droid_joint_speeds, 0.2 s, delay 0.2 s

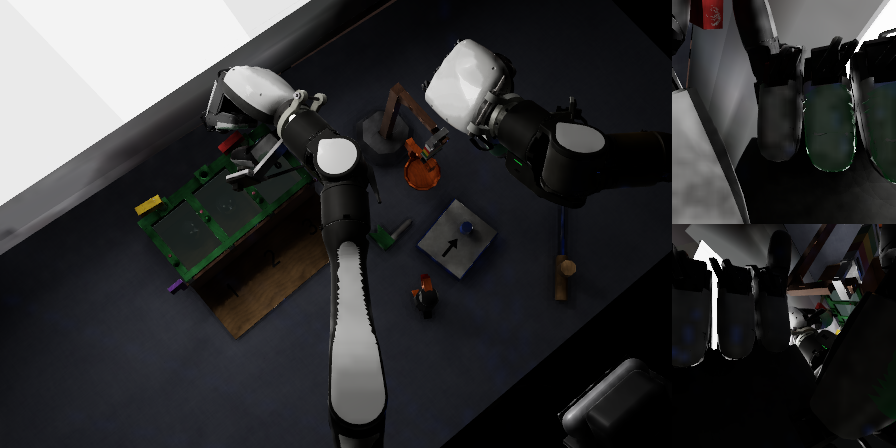R joints 6 -58 46 -55 -64 -25, 450 -204 227, 0 0 -100, -100 -1 0, 70, tips 26 121 72, 30 27 78, 19 75 5, 35 73 -7, 50 72 -24. L joints 13 -120 129 76 37 22, 656 58 119, 17 14 -98, 98 -14 15, 27, tips 38 -104 66, 38 -52 68, 19 -76 8, 34 -74 -5, 46 -74 -24. Camera 274 178 1218, 17 -14 -97, -62 -78 0

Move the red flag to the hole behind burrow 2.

[0.00, 0.00, 0.00, 0.00, 0.00, 0.00, 0.21, 0.000, 0.000, 0.000, 0.000, 0.000, 0.000, 0.000, 0.000, 0.000, 0.000, 0.000, 0.000, 0.000, 0.000, 0.000, 0.04, -0.09, 0.16, 0.03, -0.07, -0.05, 0.66, 0.000, 0.000, 0.000, 0.000, 0.000, 0.000, 0.000, 0.000, 0.000, 0.000, 0.000, 0.000, 0.000, 0.000, 0.000]
